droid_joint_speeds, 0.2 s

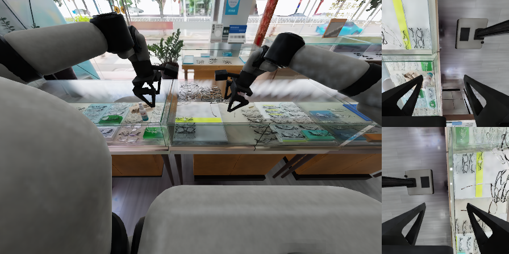R joints -56 53 -40 -123 6 56 -80, 490 -94 150, 2 34 -94, 100 -6 0, 89. L joints -63 68 -42 -124 1 43 -92, 469 202 187, -1 -12 -99, -100 0 1, 89. Torso joints 640. Base. Camera 62 61 439, 70 0 -71, 0 -100 0

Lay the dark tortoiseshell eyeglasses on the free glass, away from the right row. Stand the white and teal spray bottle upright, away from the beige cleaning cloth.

[0.00, 0.00, 0.00, 0.00, 0.00, 0.00, 0.00, 0.01, 0.00, 0.00, 0.00, 0.00, 0.00, 0.00, 0.00, 0.01, 0.000, 0.049, 0.000, 0.00]
